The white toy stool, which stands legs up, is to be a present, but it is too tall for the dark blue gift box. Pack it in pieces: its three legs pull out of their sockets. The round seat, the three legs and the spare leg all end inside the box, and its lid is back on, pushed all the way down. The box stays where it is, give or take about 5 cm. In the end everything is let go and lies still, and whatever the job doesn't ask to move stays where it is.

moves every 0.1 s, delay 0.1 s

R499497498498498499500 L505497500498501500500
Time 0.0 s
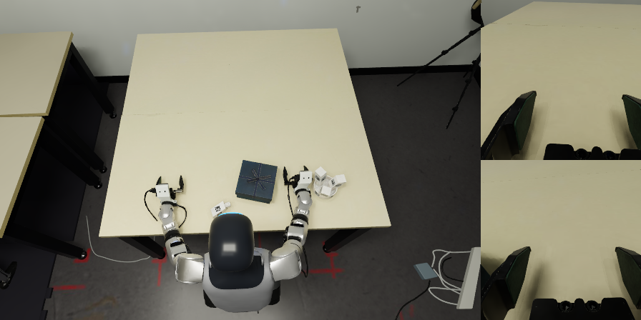C562 R555786391490516598599507509081e546758308 L422785379496511599600497505082e441767294

R497494497497496498500 L509494499496503501500
R495489496495493498500 L514491499493504501494
R495485497494492498500 L516490500492504501494
R494483495493491497500 L516488500492504501493
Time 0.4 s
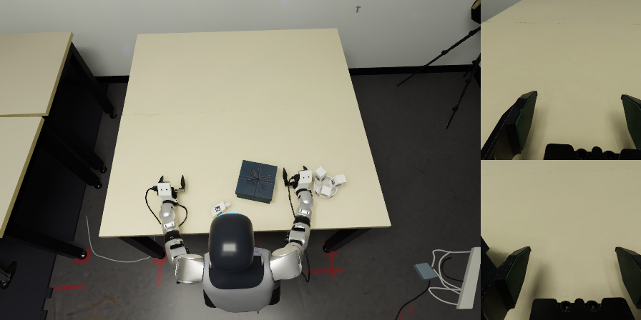C562 R554785390485521597599505514081e548759304 L425783379499516599600499501078e440768292

R492482494492490498500 L516489499492504500500
R491482491491489498500 L516489498492505500493
R491482490490488498500 L517490498492505500495
R489483487489486497500 L517490498491505501494
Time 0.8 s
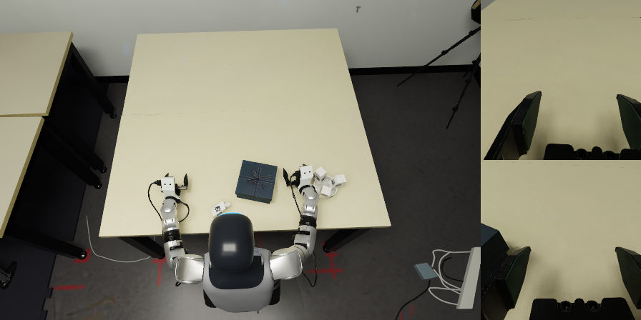C562 R552779387475531592597501526081e553758301 L431779379504525597600500496070e439767291

R487484484488484496500 L518490499491505501500
R487489483489480495495 L519489498490505501493
R488492484491477495495 L520491498490505501494
R489495485492476495500 L527491497490507501488
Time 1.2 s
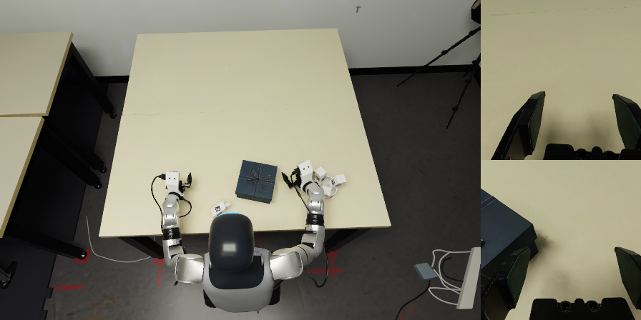C562 R548774382459545580589499546079e559753301 L437775380509534593599500490062e437765293

R489497485493476494500 L533492497490510502491
R490499485493476493500 L547494495490516503480
R491500484493476493500 L557498494491520503485
R492500483493476493495 L566501494491523503477
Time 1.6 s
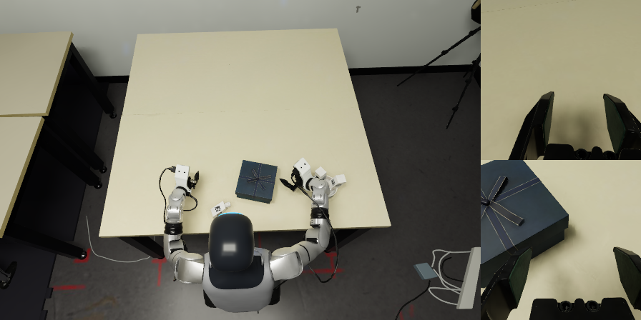C562 R543773377441555560570498571078e562747305 L450771379521544587597501476042e437763299

R492501483493476493495 L568503494491524503484
R492501483493476492500 L568505493490524504478
R493501483493476492500 L565508493490523504486
R494501483493477492500 L554508493491519503483
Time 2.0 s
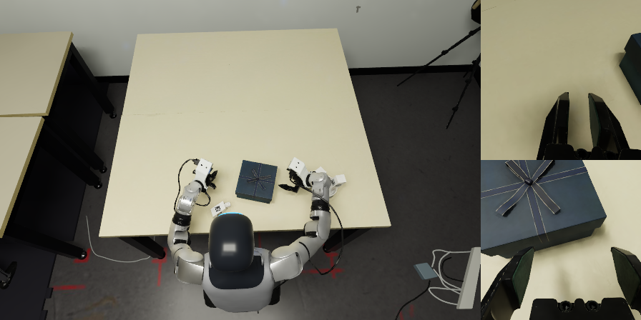C562 R539773371432564535544499590073e561742310 L474770379542552574586502449014e441759307

R494501484494478493500 L544507495492515502490
R497501489496486496500 L524506497495508501500
R500501495498494499500 L510504499497503501500
R502499499 L501501500
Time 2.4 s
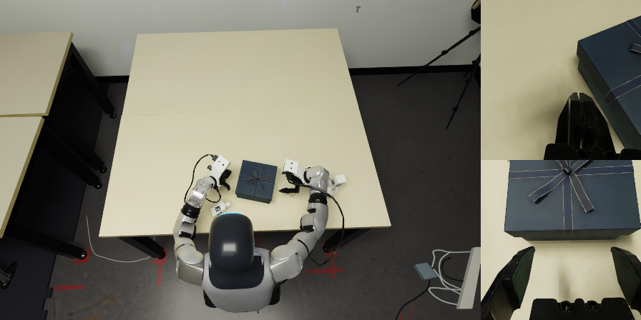C562 R537773366431571514522502597073e558738315 L487772378552558562576500435000e446755313

R501497501
R500496502 L500497501
R500497502 L500497501
R501497502 L500497501
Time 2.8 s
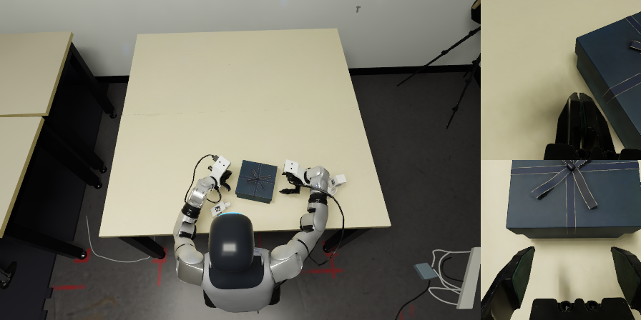C562 R537773365431571513522503598073e558738315 L488773377552559561576500435000e446755313

R501497502 L499497501
R500498501 L499498501
hold
hold
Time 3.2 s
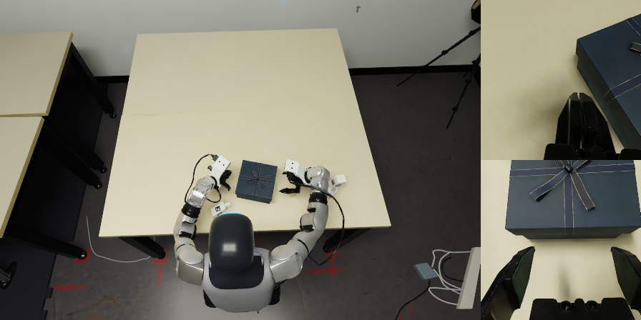C562 R537773366431571514522502598073e558738315 L488772378552559562576500435000e446755314

hold
hold
R497511501 L506510498
R493521502 L511519496
R490523502500499499500 L516522494
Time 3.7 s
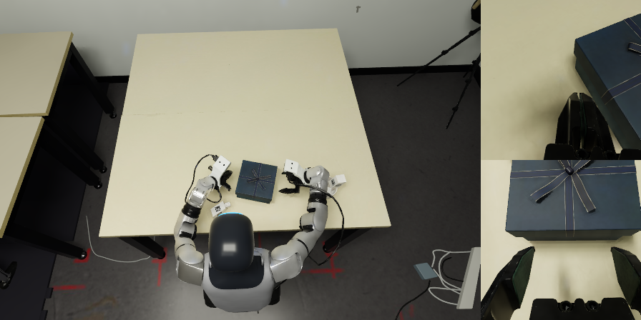C562 R536774366430570514522503598073e557738315 L489773377553559561576498435000e446756313

R489520501 L515520495501499501500
R489513502 L515512495
R488508502e496500503 L513508496
R488504502 L512504496
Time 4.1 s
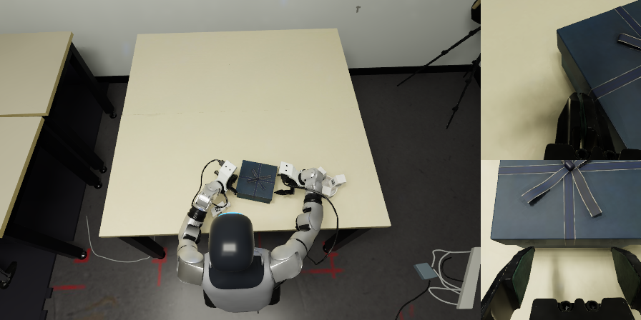C562 R533780367431571514522502598073e555741316 L494779375553558562577498436000e450759311

R485500503 L513503496
R487498502 L511503495
R489498501500498502500 L510503494
R490493501501497503500 L510498493498503499500
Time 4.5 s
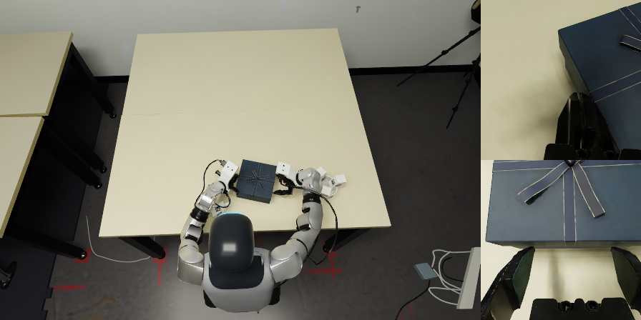C562 R532781367433573514523503597073e555740316 L494779377549558565579502439000e452760311

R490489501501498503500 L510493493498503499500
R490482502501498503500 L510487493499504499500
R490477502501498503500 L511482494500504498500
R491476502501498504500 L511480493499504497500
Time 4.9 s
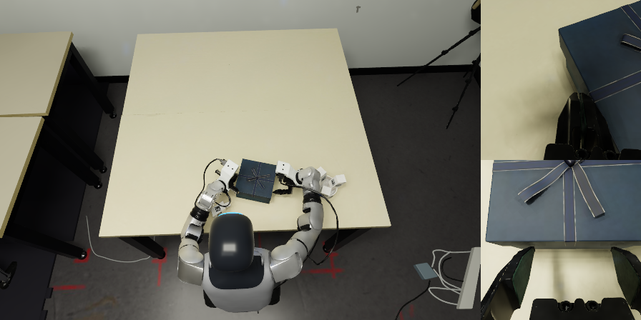C562 R531779367434574513523503597073e556740316 L494777377547560565580502440000e452759312

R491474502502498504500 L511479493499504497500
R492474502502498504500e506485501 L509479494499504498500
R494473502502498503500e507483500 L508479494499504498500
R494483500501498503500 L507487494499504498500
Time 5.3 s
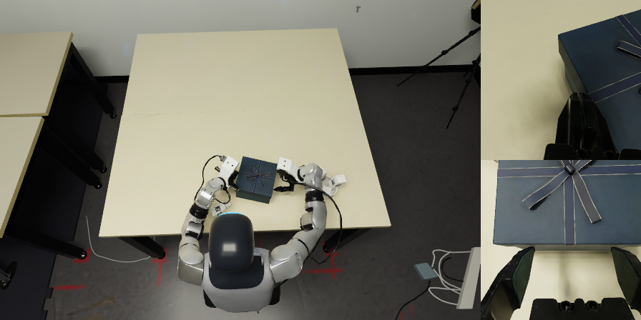C562 R531771367432572514522502597073e558737316 L495770376550559564579501438000e452756315

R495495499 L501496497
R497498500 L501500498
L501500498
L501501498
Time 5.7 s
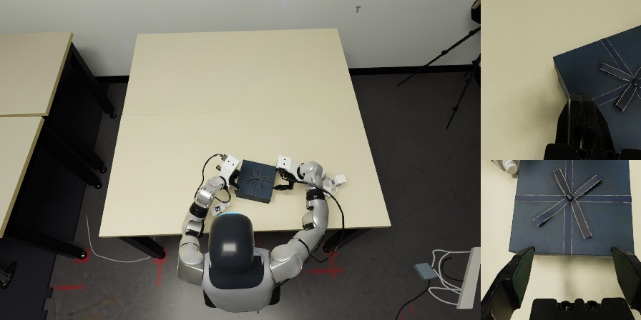C562 R530768367431572513521502598073e559734316 L496767376552559563577500437000e453755316

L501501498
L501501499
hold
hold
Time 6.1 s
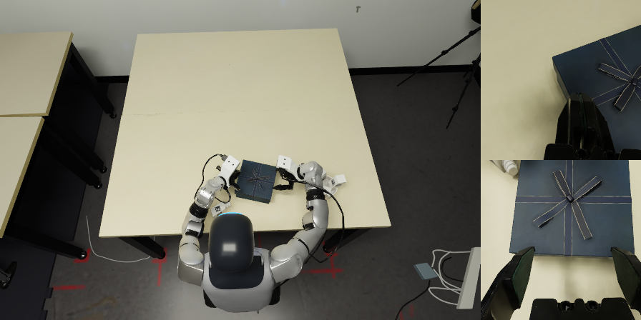C562 R530768367431571513521503598073e559734316 L497767375552558562577499436000e452755315

R509507498 L491509502
R518515496 L481517504
R515525496 L483526504
R508532497 L493530502
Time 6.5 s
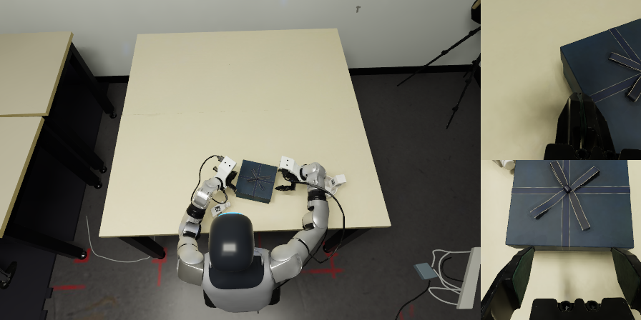C562 R533771367430570514522503598073e558735316 L492771376552559562577499436000e450756314

R499529499 L504526501
R496524500 L507520501
R493515501 L511511499
R491510500 L511506498
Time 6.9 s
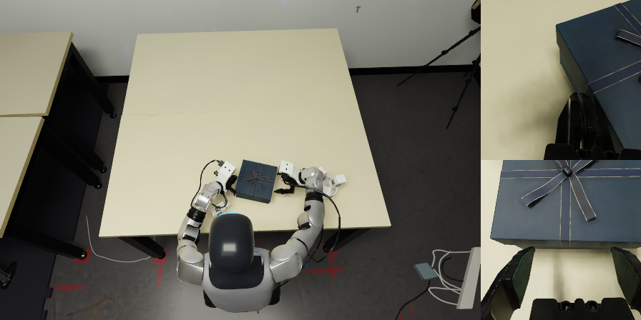C562 R532778367429569514521502598073e555738317 L494780375553559561576498435000e449759311

R489506500 L513502497
R485504500 L516501496
R487503500 L515501495
R487503499499497500500 L514500494499503499500
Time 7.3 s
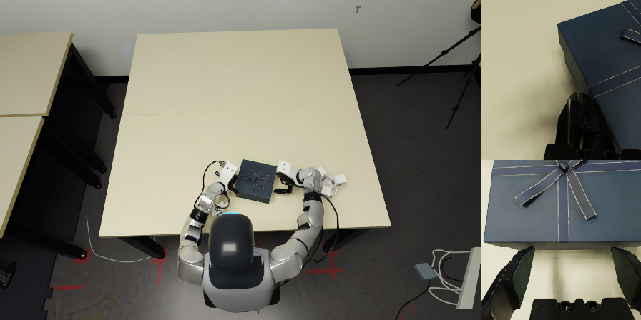C562 R531780368432571515524502597073e555738317 L494781376548559565580502440000e451760311

R488503498500496501500 L514499493499504498500
R488503498500496501500 L514499493499504497500
R488502498500496501500 L514499493499505497500
R488502498500496501500 L514499493499505497500
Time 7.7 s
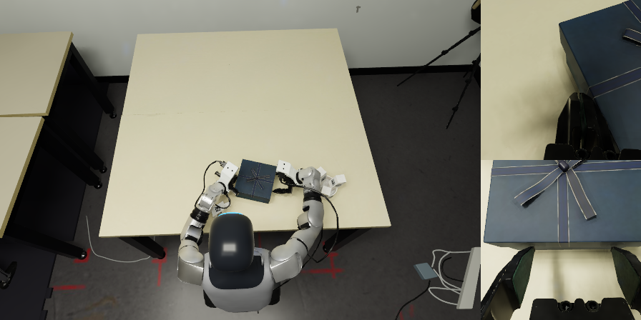C562 R531780368432572515524503597073e555738317 L494781377547559566580503440000e451760311

R488502498500496501500 L514499493499505497500
R488502498500496501500 L514499493499505497500
R488502498500496501500 L513499493498505497500
R488502498501496501500 L513499493498505497500
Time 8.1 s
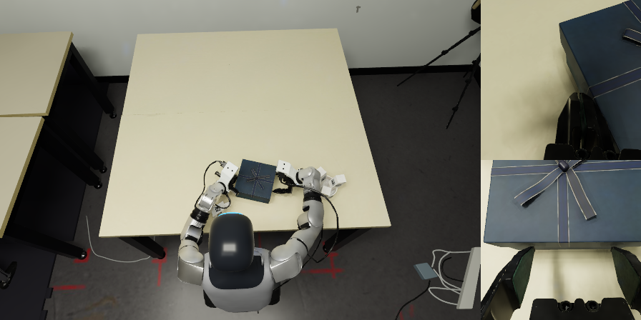C562 R531780368432572515525503597073e555738317 L494781377547559566580503440000e452760311

R488502498501496501500 L513499493498505497500
R488502499501496502500 L513499493499504497500
R488502498500496502500 L513499493499504497500
R489502498500496502500 L513499493499505497500
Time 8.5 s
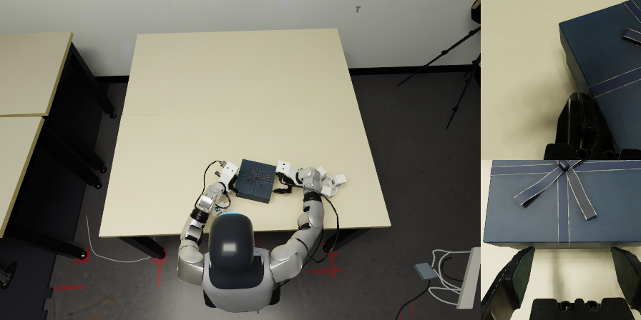C562 R531780368433572515525502597073e556738317 L494781377547559566580503440000e451760311

R488502498500496501500 L513499493499505497500
R488502499500496501500 L513499493499505497500
R488501499500496501500 L513499493498508497500
R488501498500495501500 L513498493498511497500
R488498498501495502500 L513496493499510498500
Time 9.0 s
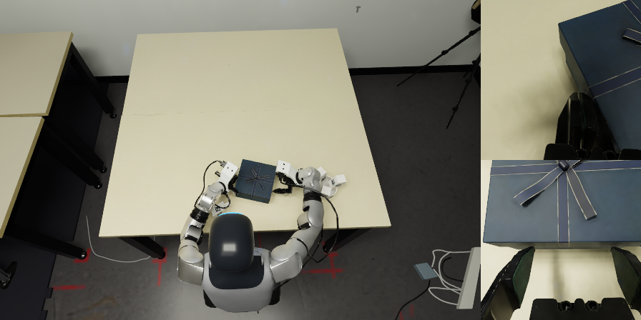C562 R531780368433572515524503597073e555738317 L494781377548559565579503439000e451760311

R488496499501495502500 L513493493499508497500
R488493499501496502500 L513490493499506497500
R489490499501496502500 L513487494499505497500
R488490500501496502500 L513488494500505496500
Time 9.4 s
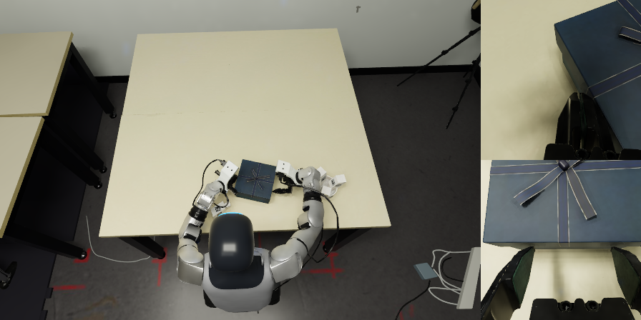C562 R531779368433573514524503597073e555738317 L494780376550561562576503436000e450759312

R487493501501496503500 L513492494500504496500
R487494501502496503500 L513493495500504496500
R487495501502496503500 L513494495500504496500
R487495502503496503500 L513495495500504496500
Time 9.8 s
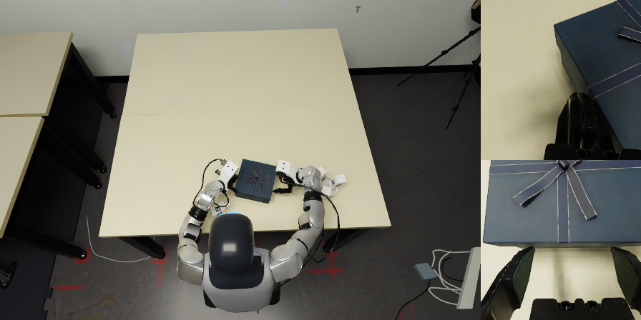C562 R531778368433573513524504597073e556738317 L494779376550561562576503435000e450758312

R487495501502496503500 L513494495500504496500
R487495501502496503500 L513494495500505496500
R487496501502496503500 L513494495500505496500
R487496501502496503500 L513495495500504496500
R487495501502496503500 L513494495500504496500
R487495501502496503500 L513494495500504496500
R487496501502496503500 L513495495500504496500
R487495501502496503500 L513495495500504496500
R487490501502496503500 L513489495500504496500
R487485501502496503500 L513484495500505496500
R487479501503496503500 L513478495500505496500
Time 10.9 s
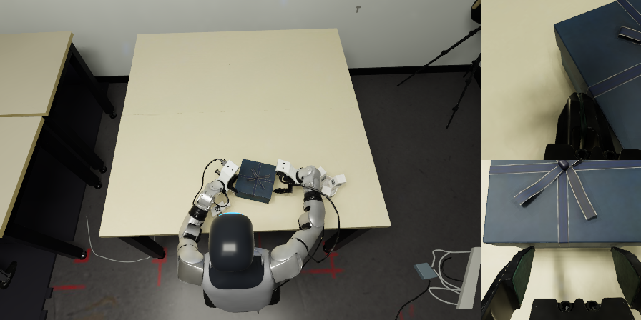C562 R531778368434574513524504597073e556737317 L494778376550561562576503435000e450758313

R487476502503496503500 L512476495500504496500
R487473502503496504500 L511474495499504496500
R487472501502496504500 L510474495499504496500
R487479501502496504500 L511481495499504496500
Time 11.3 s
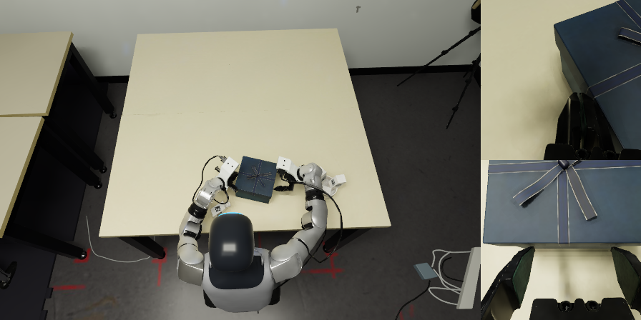C562 R532772368434574514524503597073e558735316 L494772376551560562576503435000e450755315

R487487501502496504500 L510489494500504497500
R487492501502496504500 L510494494500504497500
R487492501502496504500 L511495495500504497500
R487493501502496504500 L511496495500504497500
